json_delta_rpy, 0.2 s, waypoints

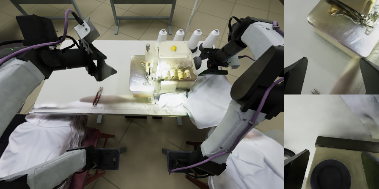R 451 -295 71, 13 13 -98, -99 1 -13, 87. L 353 146 211, 52 -74 -43, -81 -59 3, 86. Camera 68 -3 554, 41 3 -91, 3 -100 -2

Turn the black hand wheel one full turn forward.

{"right": {"position": {"x": 11.6, "y": -6.0, "z": 17.7}, "rotation": {"roll": -1.7, "pitch": -16.5, "yaw": 2.2}}, "left": {"position": {"x": -0.1, "y": 0.0, "z": 0.2}, "rotation": {"roll": 0.0, "pitch": -0.1, "yaw": 0.0}, "grip": 1.00}}
